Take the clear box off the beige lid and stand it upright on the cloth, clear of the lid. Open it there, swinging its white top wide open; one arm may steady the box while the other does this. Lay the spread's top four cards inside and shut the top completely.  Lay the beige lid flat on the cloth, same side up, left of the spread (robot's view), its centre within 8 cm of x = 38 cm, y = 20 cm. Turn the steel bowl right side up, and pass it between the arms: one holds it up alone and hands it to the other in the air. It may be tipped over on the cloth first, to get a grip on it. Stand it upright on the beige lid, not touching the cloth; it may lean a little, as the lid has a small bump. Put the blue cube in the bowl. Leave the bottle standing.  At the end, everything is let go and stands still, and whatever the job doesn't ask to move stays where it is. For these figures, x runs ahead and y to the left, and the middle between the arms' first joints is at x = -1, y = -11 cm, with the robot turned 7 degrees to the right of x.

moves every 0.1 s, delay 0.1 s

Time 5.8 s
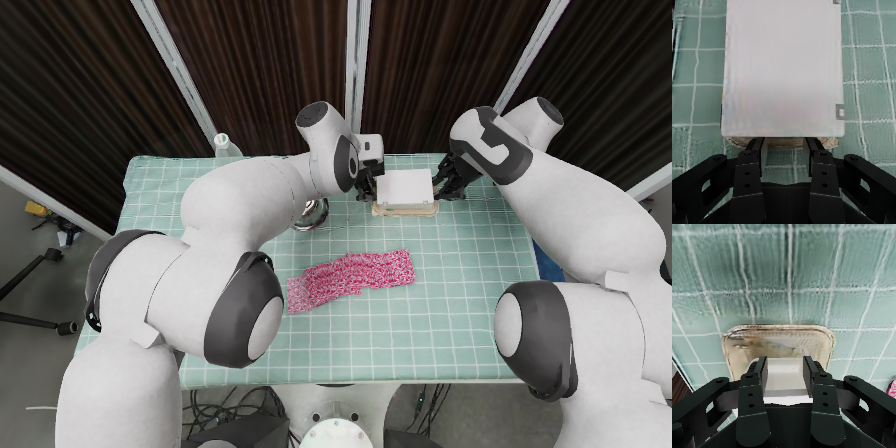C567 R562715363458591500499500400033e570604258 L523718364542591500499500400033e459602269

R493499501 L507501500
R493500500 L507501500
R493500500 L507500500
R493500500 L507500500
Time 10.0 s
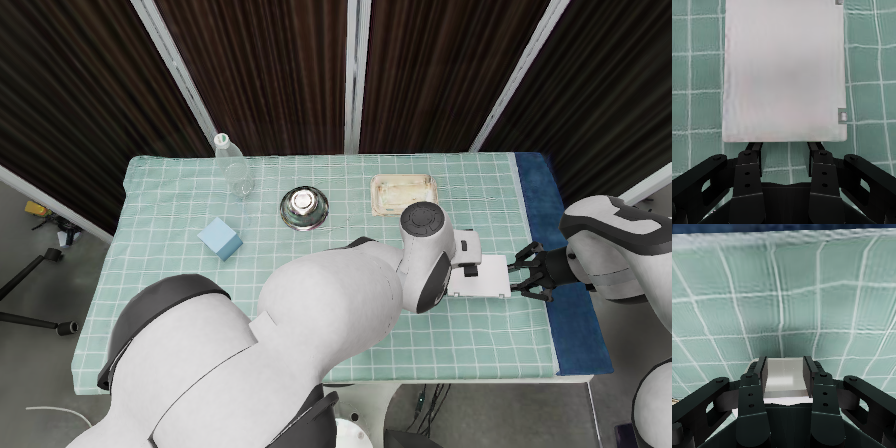C567 R600716303451587502496500400033e583578231 L561716305532595498496499400033e476585245

R494506501 L507503499
R494508500 L508506499
R494508501 L508506499
R494503501 L508501500
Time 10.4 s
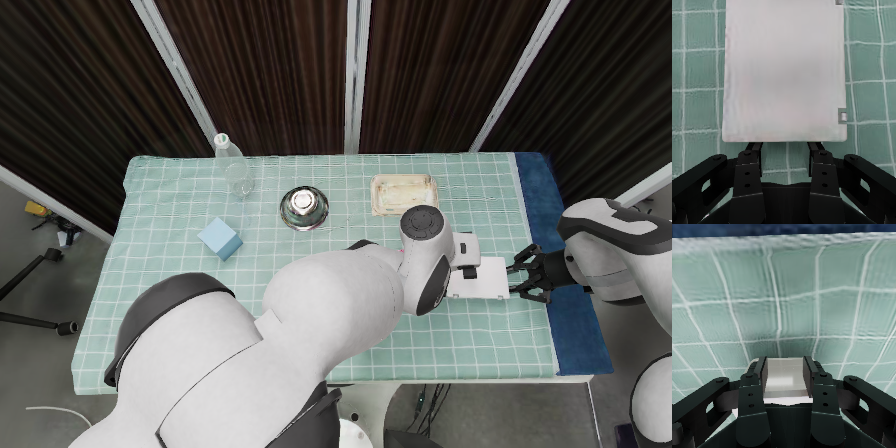C567 R600718303451587502496500400033e584579232 L561718305532595498496499400033e476586246

R494501501 L507499500
R494500501 L507499500
R494500501 L507499500
R494500501 L507499500
R494500501 L507499500
R494500501 L507499500
R494500501 L507499500
R503498501 L498497500
R513496501 L488495500
R515485503496499496500 L478480503
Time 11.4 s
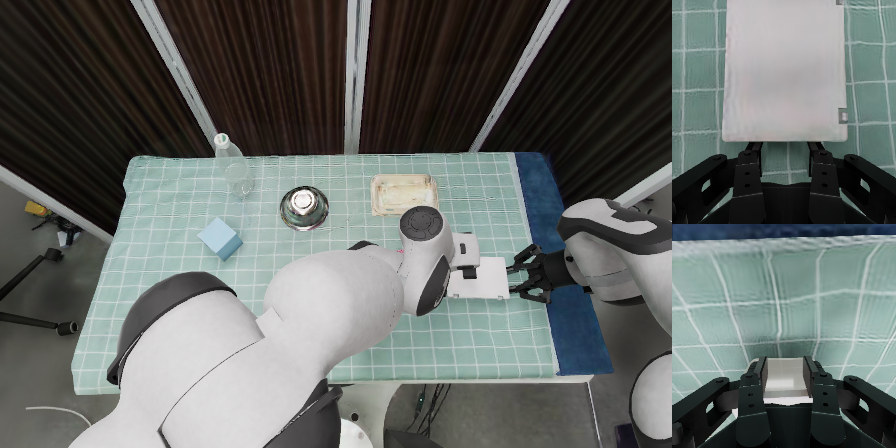C567 R601718303450587502495500400033e584579232 L561718305533594498496500400033e475586245

R514476504493499490500 L473466506
R502466508490498486500 L472456510
R498464508489498485500 L471457511
R498476506489499489507 L468474515
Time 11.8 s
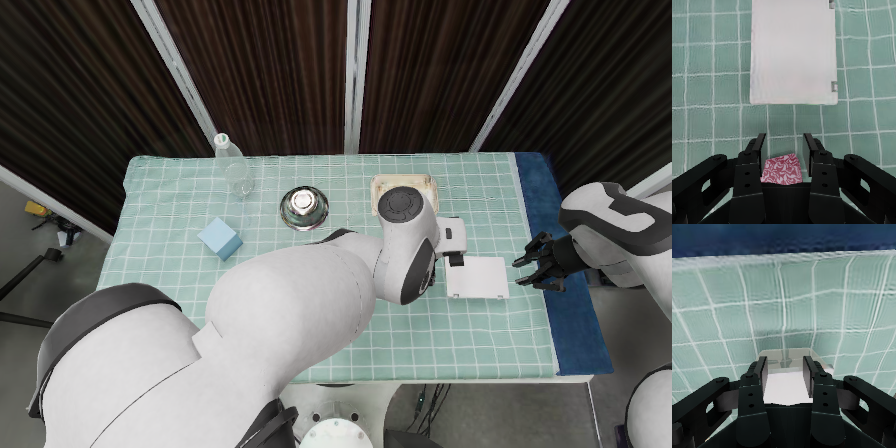C567 R604708306463592493496491400033e580576230 L551704309534594499496500400033e467578241

R494485507490499493507 L470485517
R491490507490499494500 L471493518
R496494506493499495500 L483495510
R489498509492500498500 L483495510
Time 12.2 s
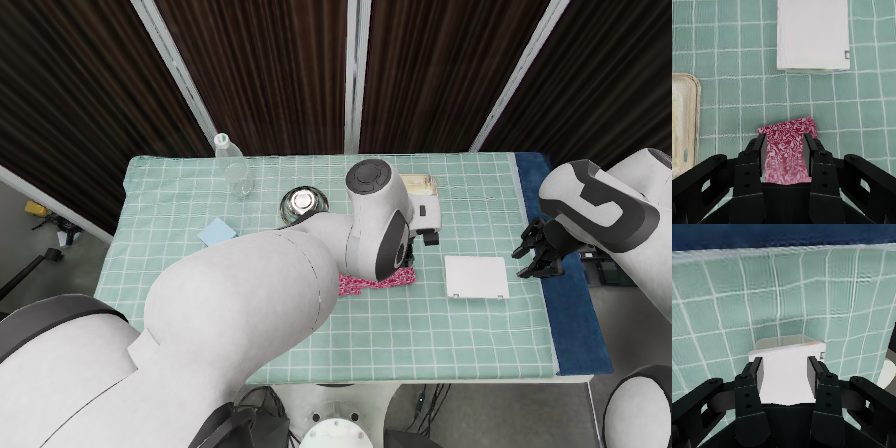C567 R601701308473594479496478403040e575575231 L538697316533594499496500400033e461574239

R483504509489500501500 L479498513
R475504515486499500500 L468498521
R484501513492500499500 L479498514
R487500510492500499500 L485497511
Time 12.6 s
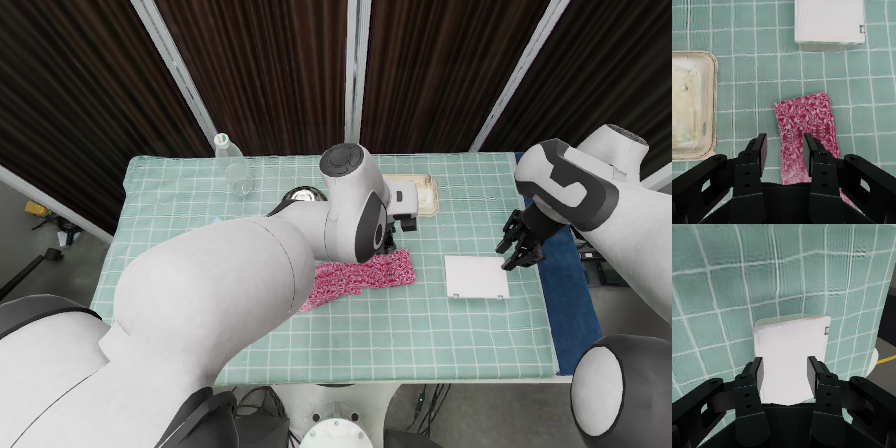C567 R593702312473590467496465407040e574580238 L530696322533594499497500400033e458573240

R484501509490500501500 L482498514
R474503516486499501500 L468497522
R483504513492499499500 L479498514
R499500504 L485498511
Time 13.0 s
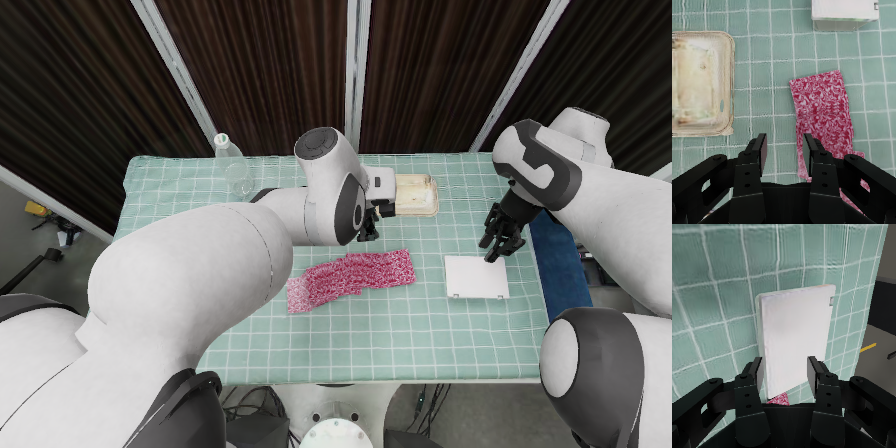C567 R584703317472584453497451413040e573587246 L519695329533594499496500400033e454573241

R506497498 L482498514
R503498499 L471497522
L479498515
L490499509
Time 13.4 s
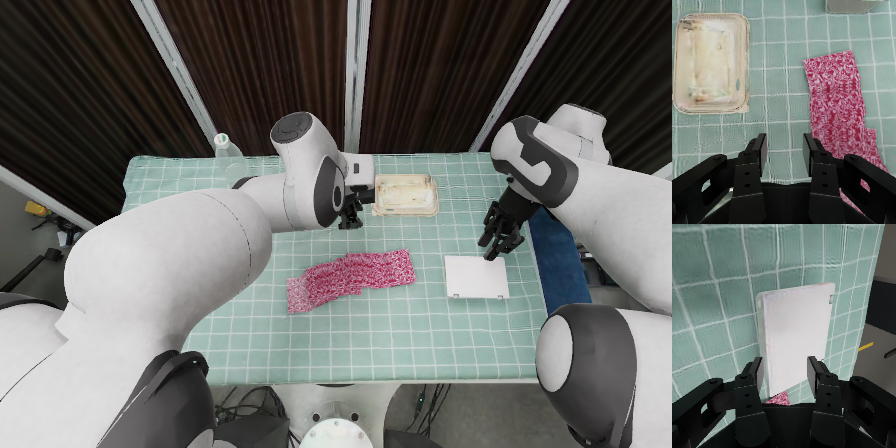C567 R584702317472584453497450413040e573589247 L510694335533594499497500400033e452573243

R502501500 L491500508
R502501500 L485500511
L486500509
L492500506
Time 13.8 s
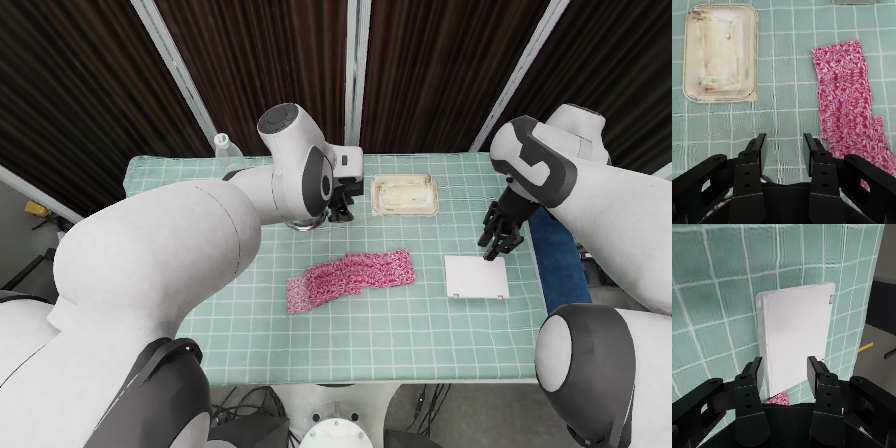C567 R584702317473584453497450413040e573589247 L505693339534594499496500400033e451574244

L495500505
L494500505
L493500505
L493500505
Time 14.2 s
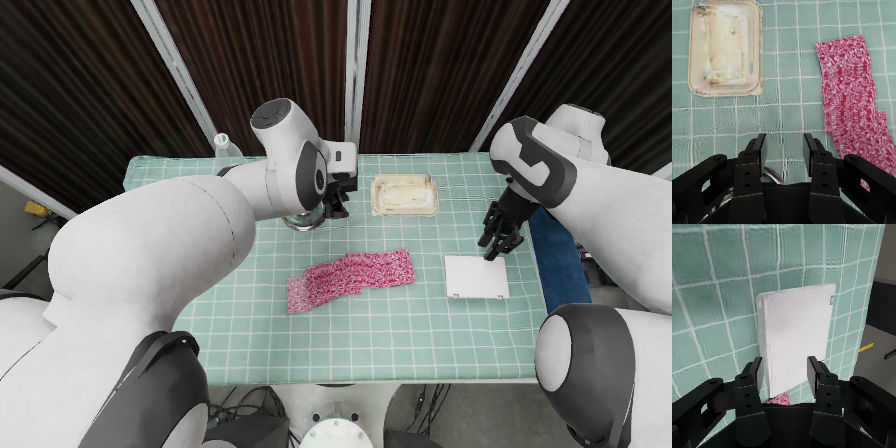C567 R584703317473584453497450413040e573589247 L503693341534594499496500400033e450574245

L494501505
L496501503
hold
hold
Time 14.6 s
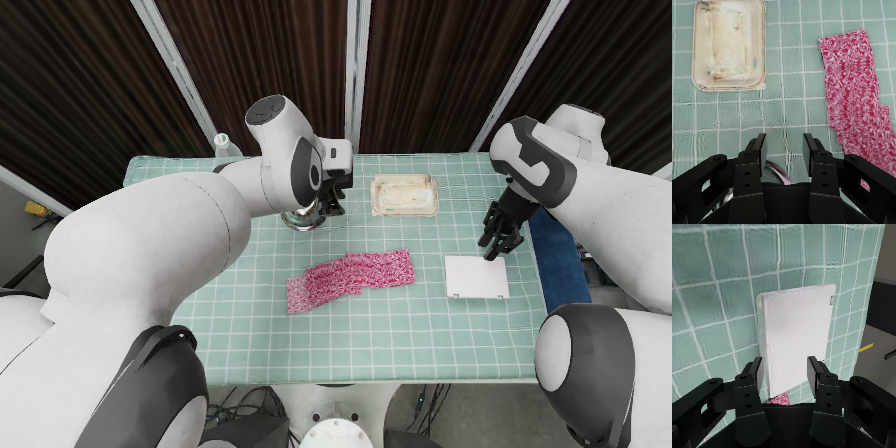C567 R584703317473584453497450413040e573589248 L501693342534594499496500400033e449574245

hold
R497506503493501500500
R494513505486501501500
R493518507483500501500
R495516507484501501500
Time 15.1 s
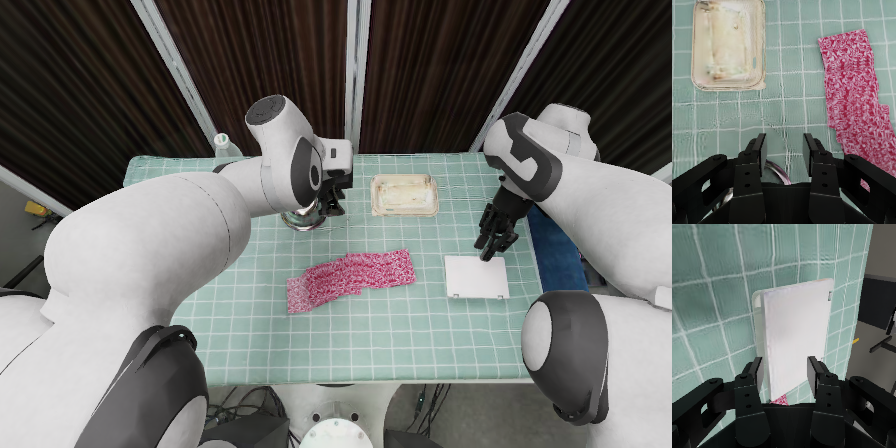C567 R582707317472577443496440420040e573597253 L501693342533594498496500400033e449574245

R496509502484501501500
R497508501484500502500
R498507496491500501500
R500501492
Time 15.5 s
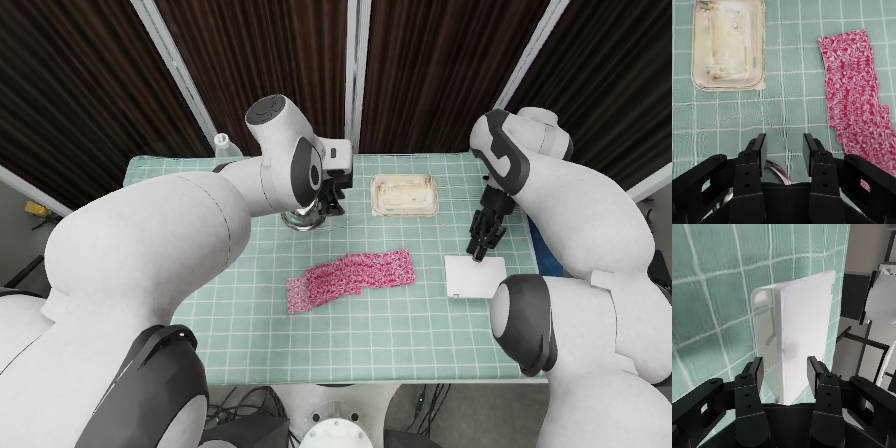C567 R581712317471564428496425434040e575616262 L501693342533594498496500400033e449574245

R500489490
R499487492
R499492496
R500491496
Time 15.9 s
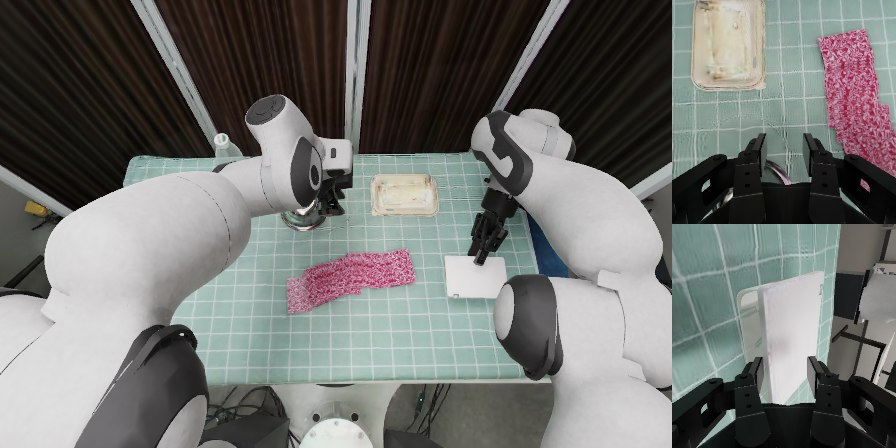C567 R580710314471562427496423436040e575612261 L501693342533594498496500400033e449574245

R500485495
R500481494
R500481491
R500482488
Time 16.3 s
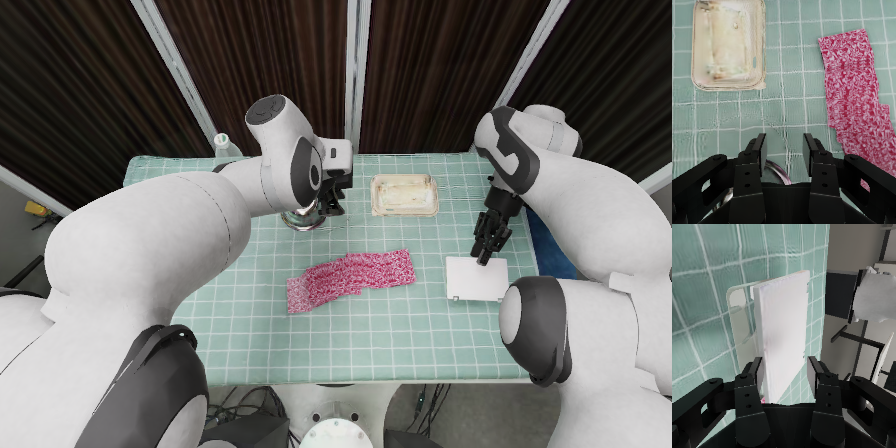C567 R580704313471562427496423436040e574608259 L501693342533594498496500400033e449574245

R499482484
R499483483
R499485481
R499487480
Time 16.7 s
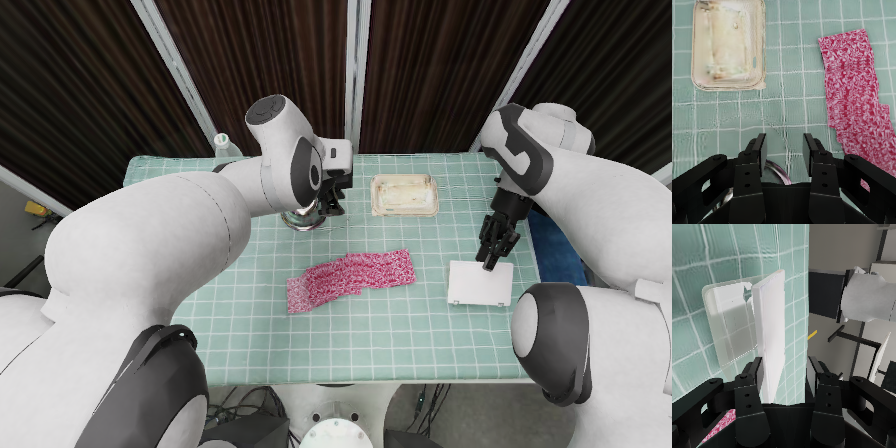C567 R580697307471562427496423436040e573599254 L501693342533594498496500400033e449574245

R499488480508500500492
R499489481516500500492
R498489477520500499487
R497492476520500499493
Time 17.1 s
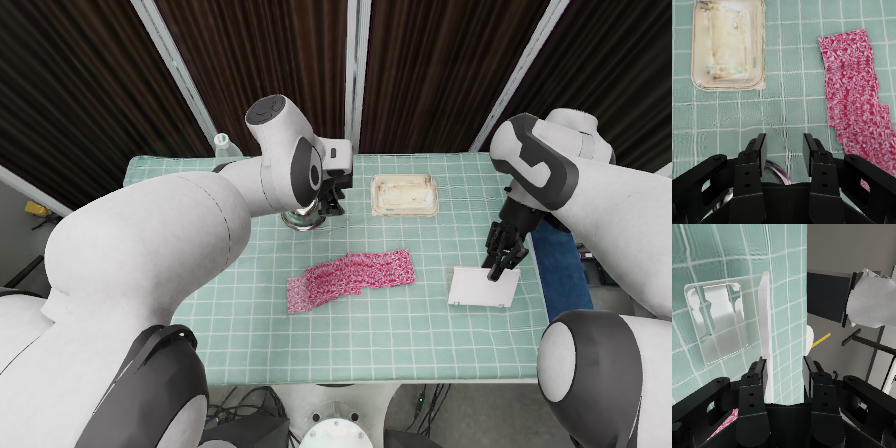C567 R580693301471570434496431428032e572586245 L501693342533594498496500400033e449574245

R496499477519500500493
R497500476519500500500
R498500477519500500500
R497501479520500499500
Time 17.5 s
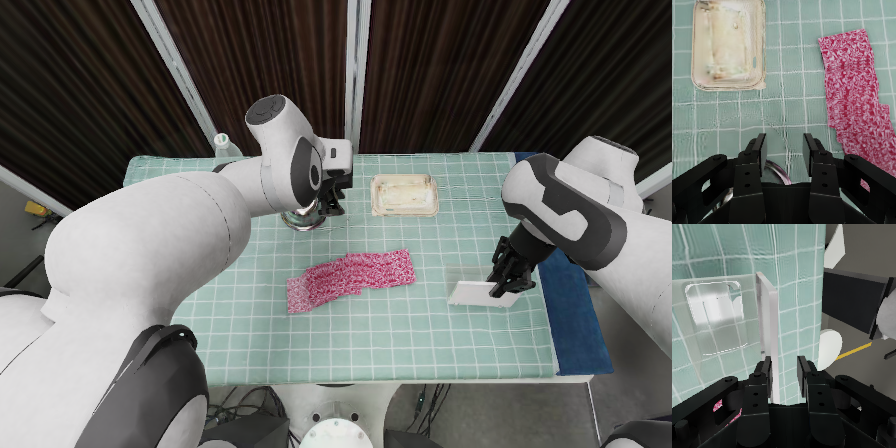C567 R580691291473587459495456410023e568569222 L501693342533594498496500400033e449574245

R497503481518501499500
R497505482517501499500
R499505485515500500500
R499504487514500500500
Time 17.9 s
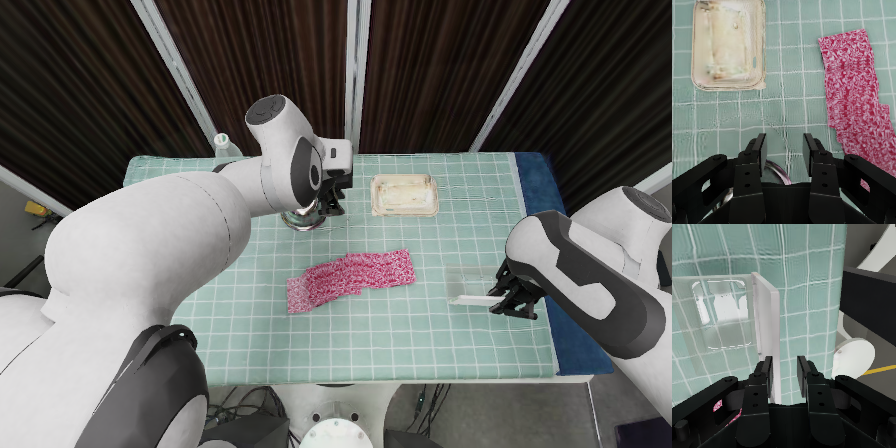C567 R579691285474594480494478403023e566562204 L501693342533594498496500400033e449574245

R499503492508500500500
R498501495504500500500
R499493499503500500510
R499486500504500500510
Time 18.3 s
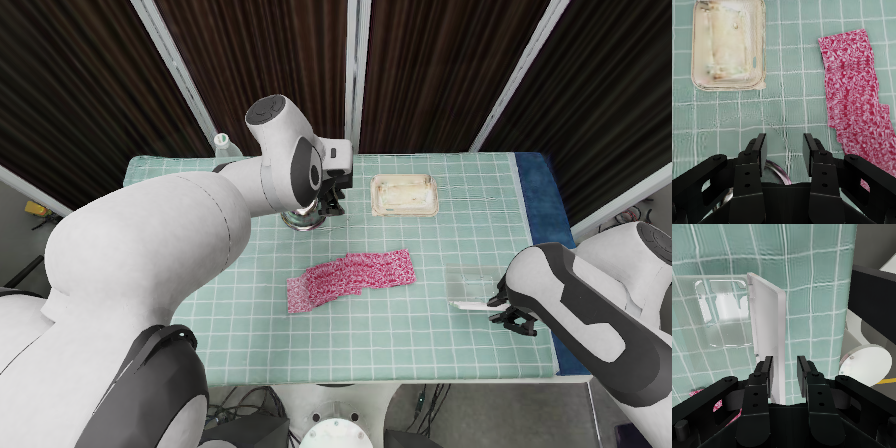C567 R579692281475596493495491401024e564560194 L501693342533594498496500400033e449574245

R498477501506500501525
R499474504507500501517
R500484503505500500515
R499495499501500500507
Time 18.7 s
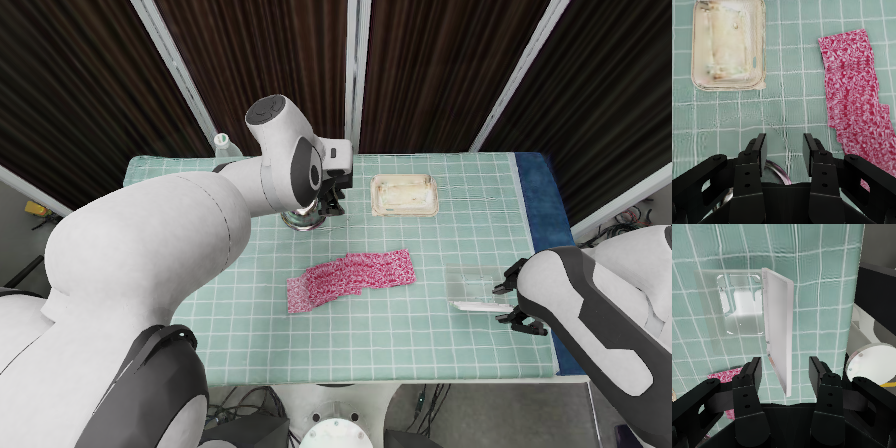C567 R579684283475597501494500400046e563560187 L501693342533594498496500400033e449574245

R499503498
hold
hold
hold
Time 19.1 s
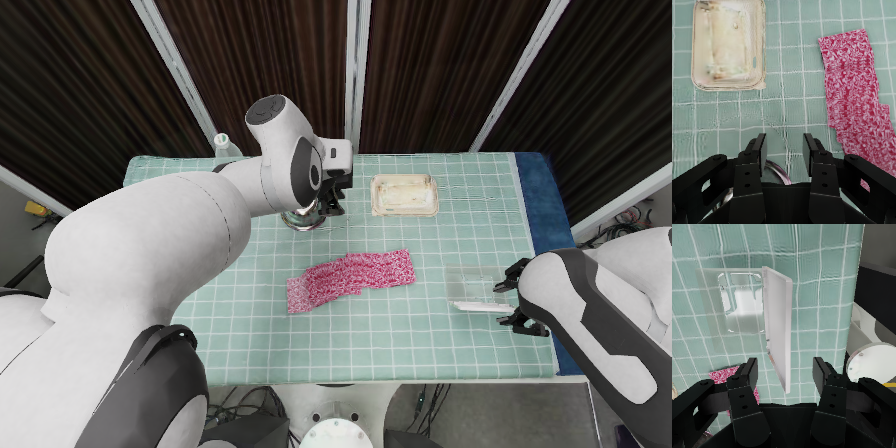C567 R579683282475597501494500400050e562560186 L501693342533594498496500400033e449574245

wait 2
R489502507501492499500
R477503514502484499500
R469505520503481498500
R472505519503482498500
R474504517503482499500
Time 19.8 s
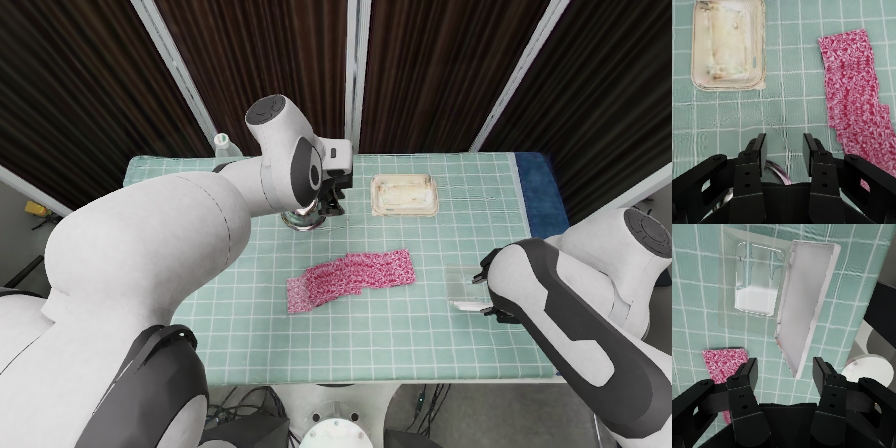C567 R569685288477597499517503401050e562560190 L501693342533594498496500400033e449574245

R473503518503482499500
R473504519503482498527
R473505518503482498527
R474505518503482498524
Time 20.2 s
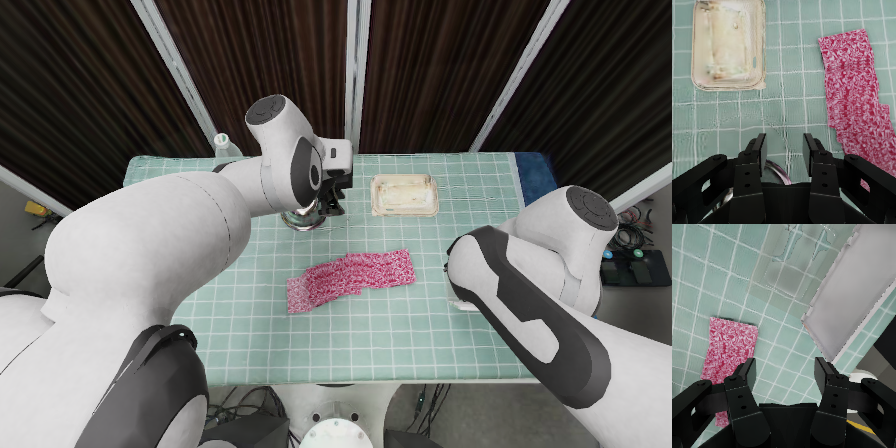C567 R558686295480598497543506410057e561561197 L501693342533594498496500400033e449574245

R474504518503482498515
R474504518502482498507
R474504518502482498500
R478508517503482498500
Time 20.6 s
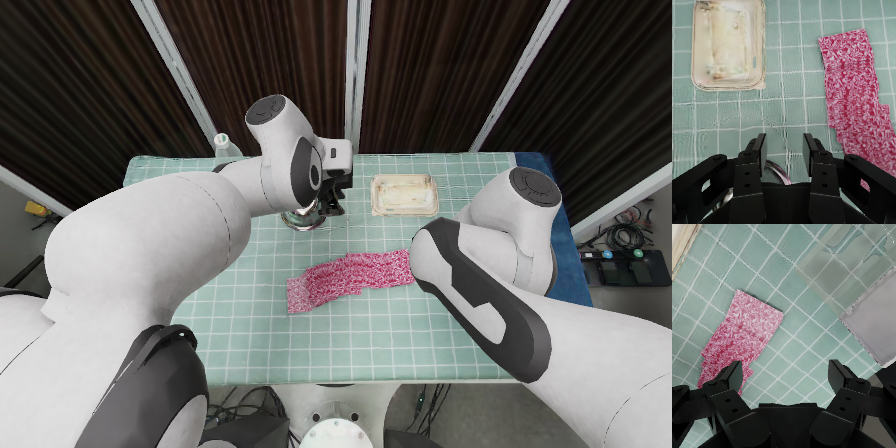C567 R546688302484599496566508425077e559562205 L501693342533594498496500400033e449574245

R481511514503481498500
R486514510503481498500
R489514509503482498500
R495516507503482498500
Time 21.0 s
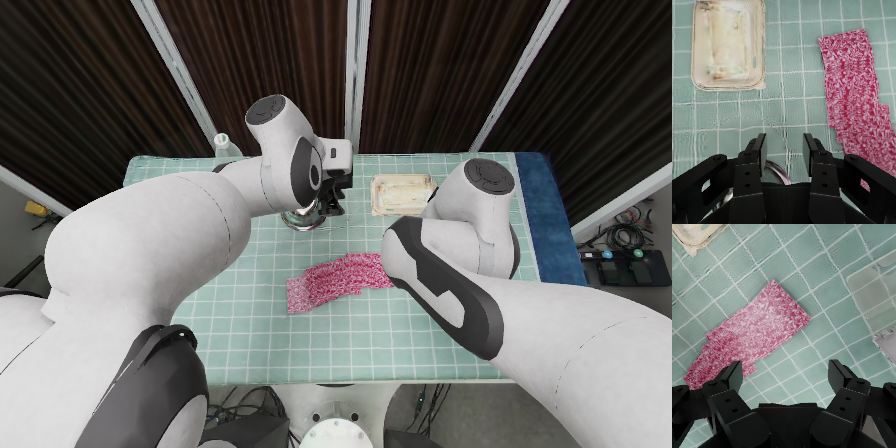C567 R539692306487599496583508444077e557564211 L501693342533594498496500400033e449574245

R497518505503482498500
R499520504503482498500
R501521503503482498500
R502523501503482498500
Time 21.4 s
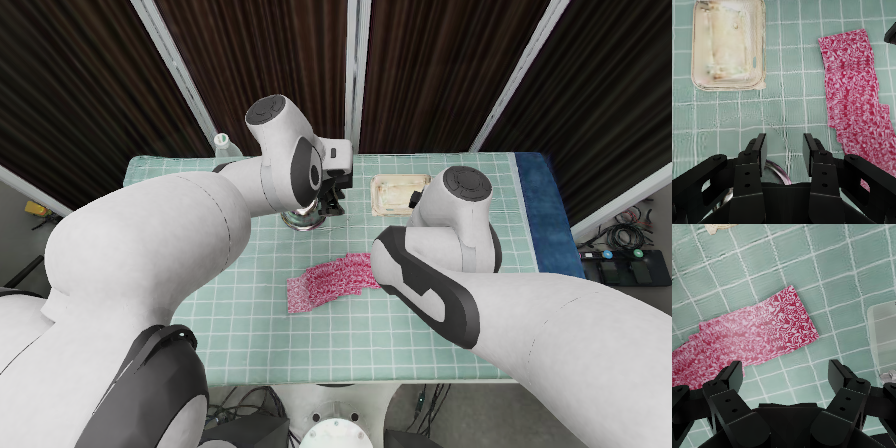C567 R537700308492600497596507472077e556567218 L501693342533594498496500400033e449574245

R503523501503482498500
R503523501503481498500
R503523501503481498500
R503522500502489499500
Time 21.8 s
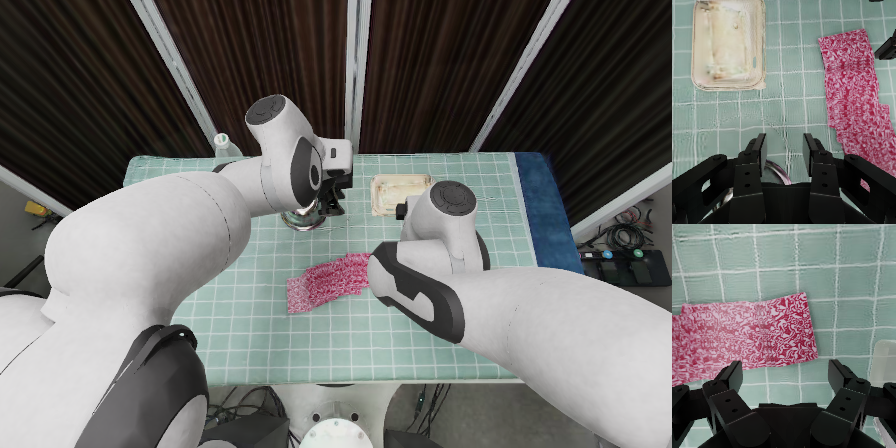C567 R538710308495600499600505500077e555569224 L501693342533594498496500400033e449574245

R502519500501497500500
R501513501501499500500
R500510501501498500500
R500509501
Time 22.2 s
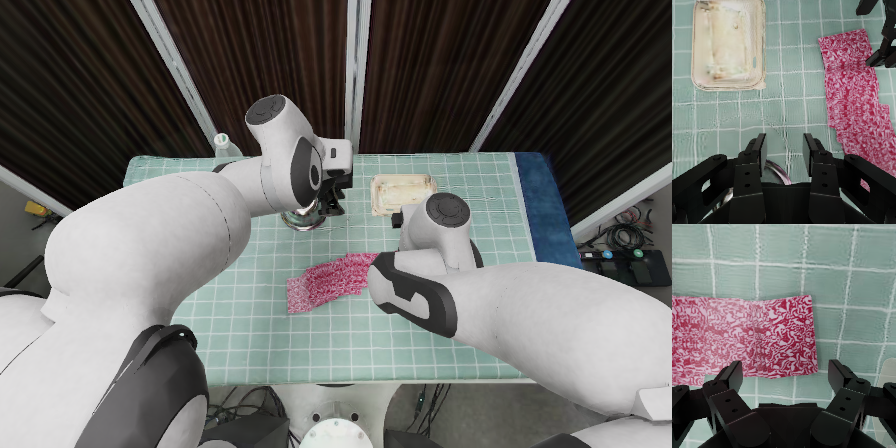C567 R538717308495600500600505507077e555572229 L501693342533594498496500400033e449574245

R501508501
R501507501
R501507501500499499500
R500508501
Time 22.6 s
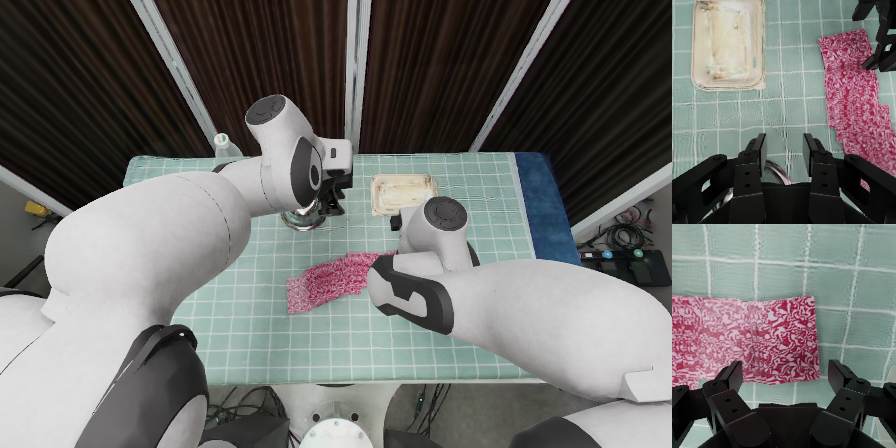C567 R538720308495600500600505508077e555574231 L501693342533594498496500400033e449574245

R500506501
R500502501
hold
hold
